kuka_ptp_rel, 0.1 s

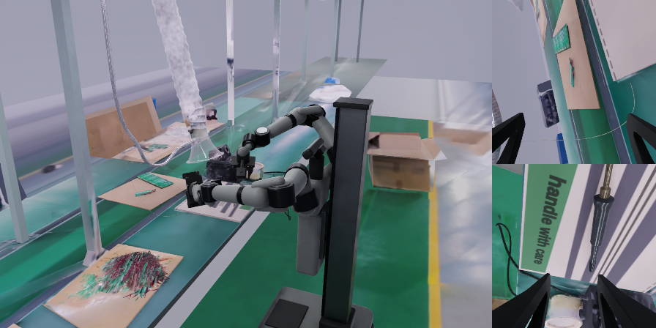R joints -128 38 -85 -116 25 47 -87, 362 -36 118, 10 -28 -96, 95 32 0, 40. L joints -72 95 -64 -120 -3 -24 -9, 493 212 132, 72 -59 -37, -29 23 -93, 89. Torso joints 279. Base. Camera -373 1592 830, 38 -86 -34, -91 -41 0

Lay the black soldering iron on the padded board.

R: PTP_REL {A1 -1.55, A2 0.00, A3 -0.95, A4 0.63, A5 1.08, A6 -0.61, A7 0.36}
R: GRIP(40.2)
L: GRIP(90.0)
